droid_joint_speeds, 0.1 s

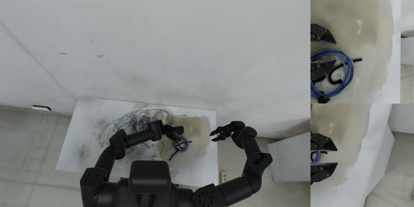R joints -76 -67 105 -62 163 30 -64, 400 -439 107, -10 33 -94, -96 -29 1, 27. L joints -50 2 -80 -65 18 35 -34, 405 -205 25, -1 -61 -79, -100 2 0, 37. Camera 69 -16 1363, 41 2 -91, 10 -100 2

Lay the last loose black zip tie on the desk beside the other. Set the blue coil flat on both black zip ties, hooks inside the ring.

[0.00, 0.00, 0.00, 0.00, 0.00, 0.00, 0.00, 0.74, 0.00, 0.00, 0.00, 0.00, 0.00, 0.01, 0.00, 0.69]
